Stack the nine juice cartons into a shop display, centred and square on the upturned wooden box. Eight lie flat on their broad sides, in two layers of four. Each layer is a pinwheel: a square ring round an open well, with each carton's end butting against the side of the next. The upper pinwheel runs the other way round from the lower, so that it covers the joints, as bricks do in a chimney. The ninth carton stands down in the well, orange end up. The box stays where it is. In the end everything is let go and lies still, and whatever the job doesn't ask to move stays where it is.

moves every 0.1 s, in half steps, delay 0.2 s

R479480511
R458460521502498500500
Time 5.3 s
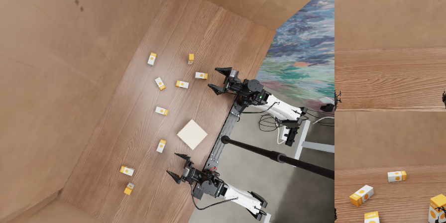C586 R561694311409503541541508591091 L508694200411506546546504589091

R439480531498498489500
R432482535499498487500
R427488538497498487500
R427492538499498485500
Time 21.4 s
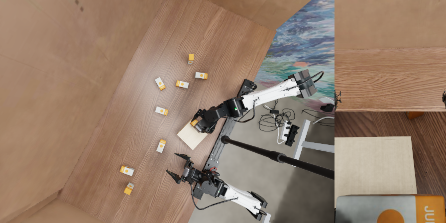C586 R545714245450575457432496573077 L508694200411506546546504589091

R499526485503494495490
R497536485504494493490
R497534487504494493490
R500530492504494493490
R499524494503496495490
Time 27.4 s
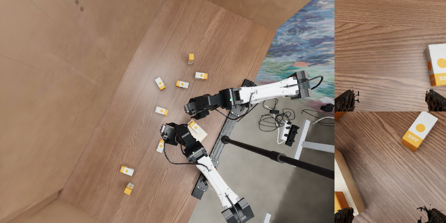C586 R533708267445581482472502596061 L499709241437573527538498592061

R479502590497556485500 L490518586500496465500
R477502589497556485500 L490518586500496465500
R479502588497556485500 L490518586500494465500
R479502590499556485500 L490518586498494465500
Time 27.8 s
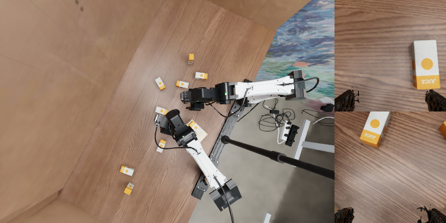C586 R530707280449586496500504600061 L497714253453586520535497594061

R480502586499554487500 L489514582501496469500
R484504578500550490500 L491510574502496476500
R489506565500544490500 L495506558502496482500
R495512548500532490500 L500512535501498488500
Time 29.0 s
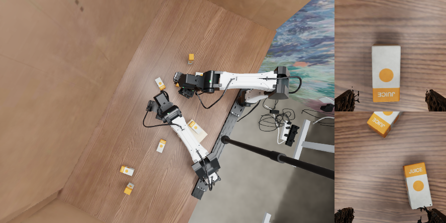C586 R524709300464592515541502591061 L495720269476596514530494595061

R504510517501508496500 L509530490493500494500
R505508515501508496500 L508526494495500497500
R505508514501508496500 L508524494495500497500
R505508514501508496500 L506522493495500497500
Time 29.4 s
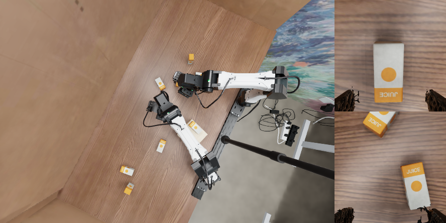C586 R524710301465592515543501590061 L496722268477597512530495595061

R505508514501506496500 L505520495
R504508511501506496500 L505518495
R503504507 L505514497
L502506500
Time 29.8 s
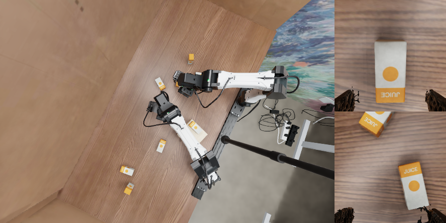C586 R525710302467593516545500589061 L496724267479597510530497595061

hold
hold
hold
hold
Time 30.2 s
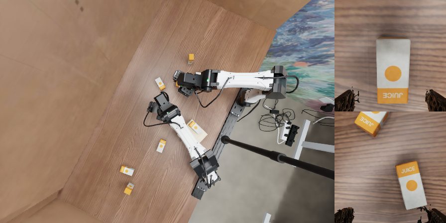C586 R525711302467593517546500589061 L497725267479597510530497595061

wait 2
L499514504498502500500
L498530508496506499500
L494544507496504499500
L491542504
L490534500496504499500
L491528494494502499500
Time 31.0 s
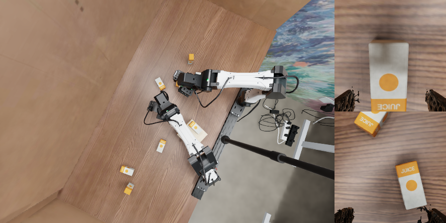C586 R525711302467593517546500589061 L496730268480597509530498595061

L491526496
L488518497
L488512499
L488510497
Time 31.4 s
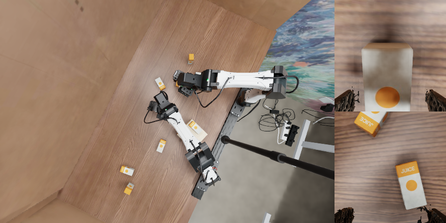C586 R525711302467593517546500589061 L496736269481598507530499595061

L491514496498500500500
L491518494
L491512494
L493504494
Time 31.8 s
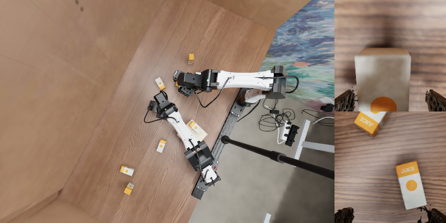C586 R525711302467593517546500589061 L496739269481598507530499595061

L493500494
L493500494
L495500495
L495500495
L495500495
L495500495
L495500495
L495500495
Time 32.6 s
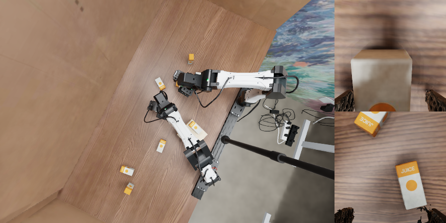C586 R525711302467593517546500589061 L496739269481598507531499595061

L497500497
hold
hold
hold
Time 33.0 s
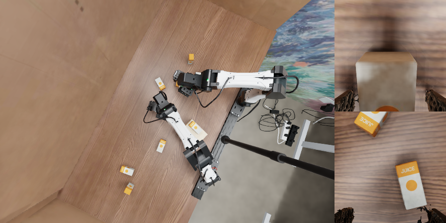C586 R525711302467593517546500589061 L495739269481598507531499595061

L500500500500498500467
L500500500500498500467
L500500500500498500485
L500500500500498500492
L500500500500498500492
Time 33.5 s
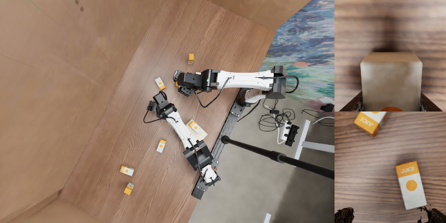C586 R525711302467593517546500589061 L495739269481598507531499595036

L500500500500498500493
R478484499499502506500 L497476505503500503490
R453466499500504510500 L493452511509500506490
R448472494498506508500 L493440513512500509490
R458488488497510503500 L490430516514500510490
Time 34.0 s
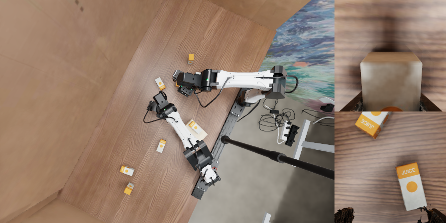C586 R522708303465592517546501589061 L495739269481598507531499595036

R470506489494512499500 L513414505514506510490
R473510492494516499500 L534406496514512510490
R471508493496516499500 L546406480514518511490
R471508493496516501500 L547414474514520511490
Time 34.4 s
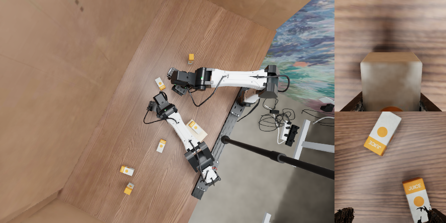C586 R516707303466592517551503586061 L496736268480598508531498595036

R471510493496516501500 L551426467512522509490
R473512492496516499500 L550434462510522509490
R473512492496516499500 L550438460510522509490
R471512491496518499500 L554438461512524509490
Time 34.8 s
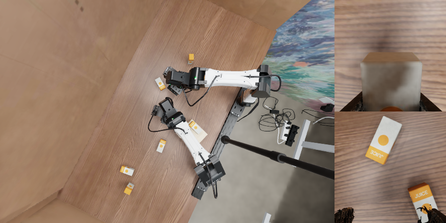C586 R511709304468593518559505581061 L503726259477596513538496593036

R471514493496518499500 L554440463512524509490
R471514493496518499500 L554442461513524507490
R473516492496516499500 L554448461513524507490
R473514492496516499500 L555452459513524507490
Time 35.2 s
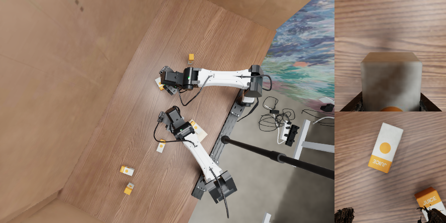C586 R507711304470594518565506576061 L510721251476595517544495590036

R473514492496516499500 L558456456509524506490
R473516492496516499500 L560458453507524504490
R473516492496518499500 L561462451507524504490
R473516492496518499500 L561464451509524504490
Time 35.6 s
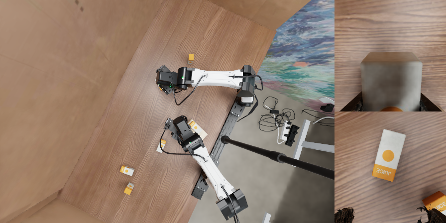C586 R502713305473595518571507570061 L517716242475594522552494585036

R473516492496518499500 L560468453509524506490
R473518492496516499500 L559470452509524506490
R473518492496516499500 L559476450509524504490
R473518492497516497500 L557478450509524504490
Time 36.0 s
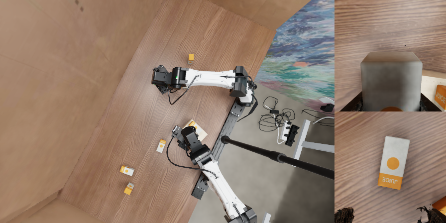C586 R497715305476595518577508563061 L527712231475593527560493580036

R473516492497516497500 L556484454507522504490
R473514492498514500500 L550490460507520504490
R480510491500510500500 L542494471505518503490
R495518495500506498500 L526500488502512500490
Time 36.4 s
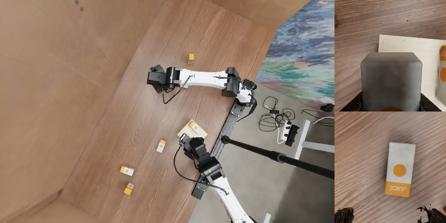C586 R493717306478596517582508556061 L534710222474592531566493575036

R504524499501504494500 L515504499500508498490
R510530500500504492500 L510508502500506498490
R512534501500504492500 L509510504499506498490
R513534499500504492500 L507506506500506498490
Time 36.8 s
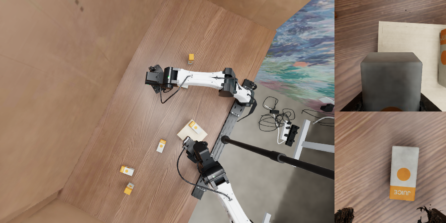C586 R492718306479596517584508554061 L536711219475592531567493574036

R516534500500502490500 L506504508
R518538502500504490500 L506504508502504499490
R521542505501504488500 L507506506
R521540505501504488500 L507504506
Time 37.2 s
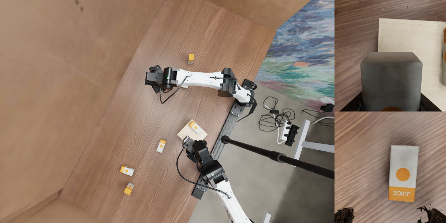C586 R492719306480597517584508554061 L536712220476592530567494574036

R518536504500502490500 L507500504
R518532504500502490500 L507498506
R518530502500502492500 L507498506
R516530502500502492500 L507498506
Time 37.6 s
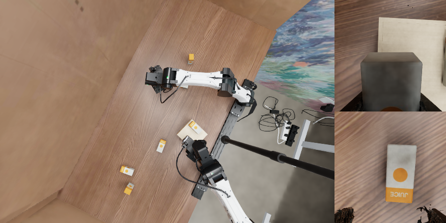C586 R493721306482597517584507553061 L536713220476592529567494574036

R516528500502502492500 L507498504
R510518500 L505498503
R506510501 L503496503
R500504500 L501496502
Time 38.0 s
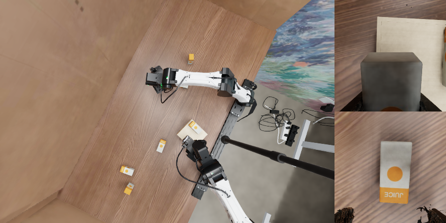C586 R495724307485597517585504553061 L536713220477593530568493573036

L502496500
hold
hold
hold
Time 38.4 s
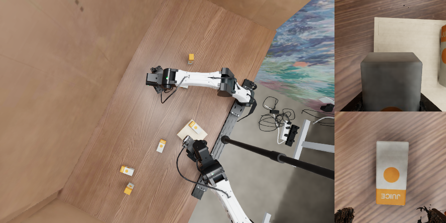C586 R495724307485597518585503552061 L537713220477592531568493573036

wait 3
R500514500499500498500 L505516503493502496490
R497526503499502496500 L511530507486504490490
R497538503 L511544507480504489490
R493542504499504498500 L508546508480504489490
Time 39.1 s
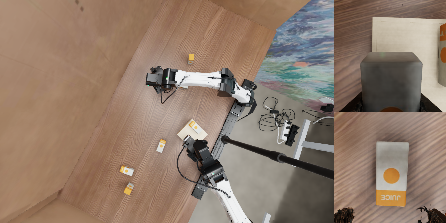C586 R495725307486597518585503552061 L537714221478593530569493572036

R495522505 L504530507489502493490
R499522506 L501524504491500494490
R496520507499502498500 L499520504493498496490
R498522510 L500524502491500496490
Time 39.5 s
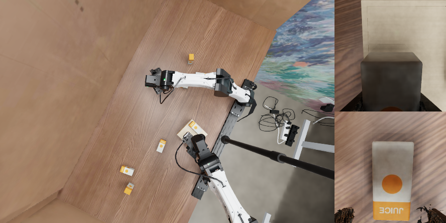C586 R494732307488598517586501551061 L539720221483596522571497571036

R498518510 L500518502493498496490
R493504511 L500514502495498497490
R491496512 L498512501
R489500512499502504500 L498512501497498497490
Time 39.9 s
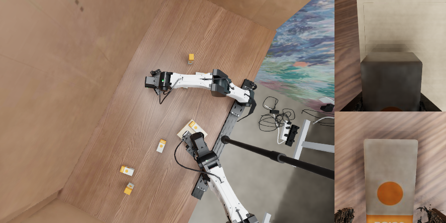C586 R495737307492598517586499551061 L539723221485597518571498571036

R493504511 L500512500495498497490
R495506511 L500512500495498497490
R493504511 L498510500
R491498510 L498508501
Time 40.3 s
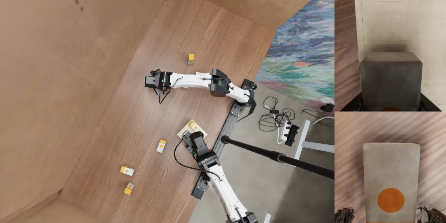C586 R495739307491598517586499551061 L539724222486598517571498571036

R496496509 L498506501
R496496507 L500506500
R496494507 L500506500
R496494507 L498506500
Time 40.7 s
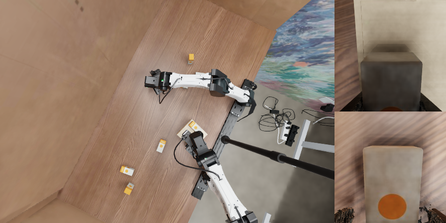C586 R494740308491598517586499551061 L539724222486598517571498571036

R496494507 L498504500
R496494507
R495494503
R496494501
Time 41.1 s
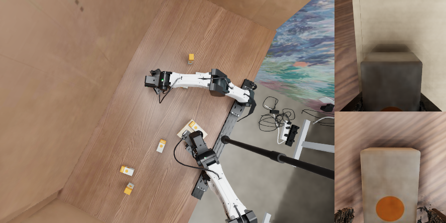C586 R494740308491598517586499550061 L539725222486598515571499571036

R494494499
R494494499
R494496499
R497498497
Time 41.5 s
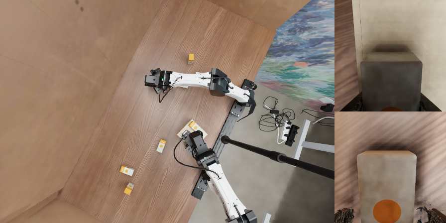C586 R494739309491598517587500550061 L539725222486598515571499571036

hold
hold
hold
R500500498500500498467 L500500502500500500526
R500498500500500498467 L500500502500500500526
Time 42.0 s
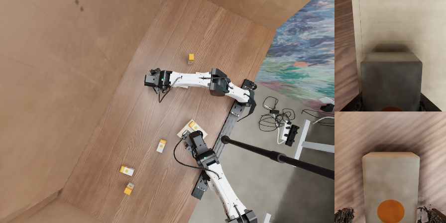C586 R494739309490598517587500550061 L539725222486598515571499571036

R500500500500500500485 L500500502500500500515
R500500500502500500493
R504500499500500498493
R504500499500500498493
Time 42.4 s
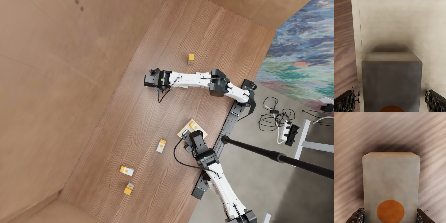C586 R493739309490598517587500550036 L539725222487598515571499571060

R498474500501500504490 L499484506505500503500
R489448502504500511490 L496472509513500507500
R489438502503500513490 L493460511519500508500
R487426501503500515504 L493454511522500509500
R496414474505488515500 L495450511522500511500
R502406449505476515490 L496448509524500512500
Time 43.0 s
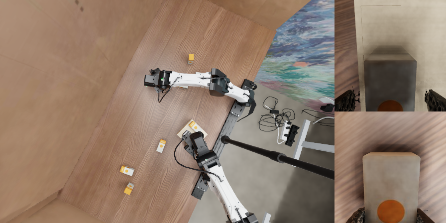C586 R493739309490598517587500550036 L538722223484597520571497571060

R505418452503476513490 L496458507519500508500
R511430443504466511490 L481452502513504507500
R524444442504458509490 L466442498506506508500
R535446436505452505490 L459452492499516506500
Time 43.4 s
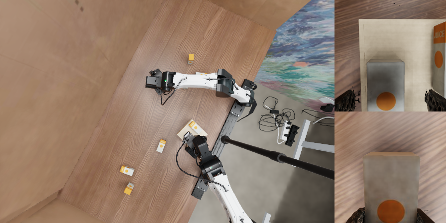C586 R494730304484597517582504557036 L538716224480593530571492570060

R534440432504446507490 L460470488493524503500
R531438429504444509490 L466488480489532502500
R533442430504444509490 L470490479489534502500
R535446430504444509490 L469482482493536503500
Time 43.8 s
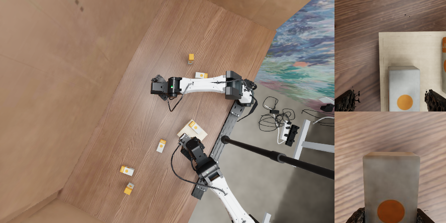C586 R499726296480597515567503574036 L531711221480594529572494569060

R537450429502444509490 L467480484495538503500
R537450429503444507490 L467482484495538503500
R537452429502444509490 L467484482495538505500
R538454427502442509490 L467484482495538505500
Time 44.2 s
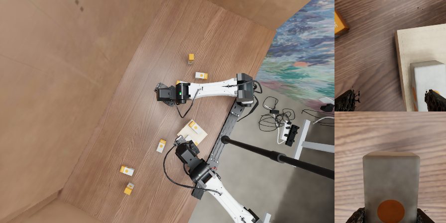C586 R505722286475596510545503589036 L525710217484595526580497560060

R540456427502442509490 L467486482495538503500
R540456427502444509490 L467486482495538503500
R542458428502444509490 L465486482495536503500
R542458428502444509490 L465486482495536503500
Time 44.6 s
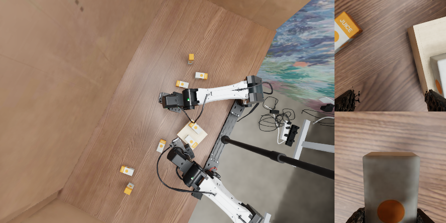C586 R511717275471596503516502599036 L519710212489596524588499547060

R542460428502444511490 L465486482495536503500
R542462428502444511490 L465488482495536503500
R544464428500444508504 L465488482497536503500
R548468429501444506490 L466488480497536503500
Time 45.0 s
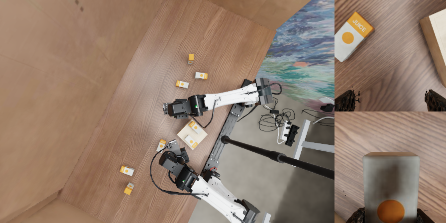C586 R516714266469595498492500600036 L514709209492597521593500537060

R556472429501444504493 L466488480495536503500
R558474429501444502493 L464488479495536503500
R556474429501444504493 L464488479495534503500
R551476430501444506490 L463490475493534503500
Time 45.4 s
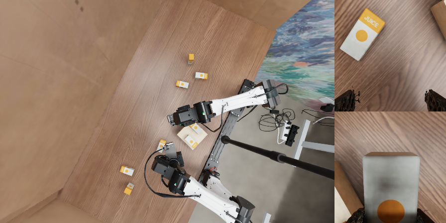C586 R522712256470595491466498594036 L508709205494598519597501524060

R553476430501444506490 L463490473491534504500
R540480452499460506490 L474492480493526504500
R535482457497466505490 L476492480493524503500
R532484458497472505490 L476492478493522503500
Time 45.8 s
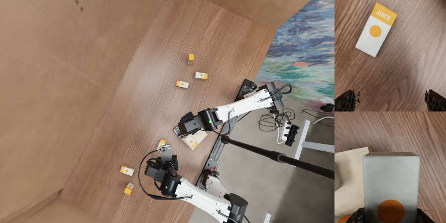C586 R528710245472595484440495580036 L501709201496599516600502509060

R532482452496472507490 L474494480493520503500
R527492465495480505490 L483498484494518501500
R516500483496490501490 L491500488496516499500
R514504493496496499490 L494502490499514498500
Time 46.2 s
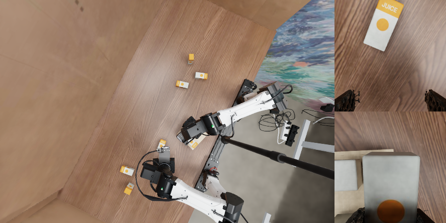C586 R531710240473595482432494573036 L498709199497599514600502502060

R512508495497496497490 L496502493499512498500
R512514495 L495502495499510498500
R512518495497498495490 L497500495499510498500
R513524497499498494490 L497500495499508498500
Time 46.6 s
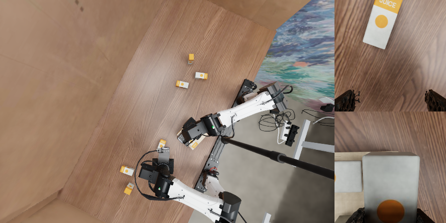C586 R531711239473594481430494572036 L497710198500599513600501497060

R513522497500498492490 L497498495500506498500
R513520497499498494490 L497496495
R514514495 L497494495
R514510495 L497494497
